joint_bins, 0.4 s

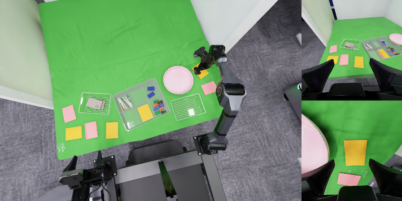R joints -15 134 -107 -2 65 -36, 454 -437 53, 2 -2 -100, 36 -93 3, 95. L joints -1 -1 -27 -1 64 1, 108 298 252, 86 -3 -52, -5 -100 -3, 100. Camera 142 -2 884, 22 -6 -97, -24 -97 0

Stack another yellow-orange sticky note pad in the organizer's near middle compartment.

127 137 121 128 130 127 243 128 128 128 128 128 128 255
